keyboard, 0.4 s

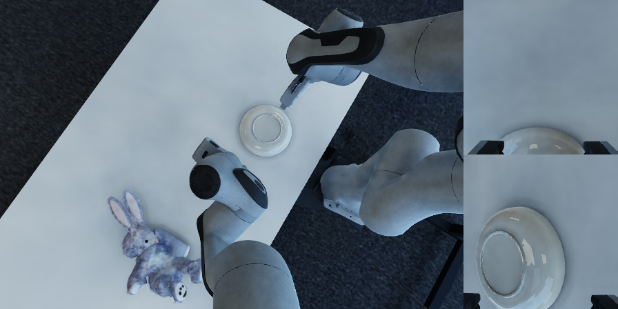R 190 823 298, -32 85 -42, 53 53 66, 76. L 13 811 96, 23 94 26, -77 1 64, 54. Camera 918, 1 99 14, 100 -1 0

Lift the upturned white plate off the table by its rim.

R> a11 f19 s16 L> d34 f45 w22 q1 x5
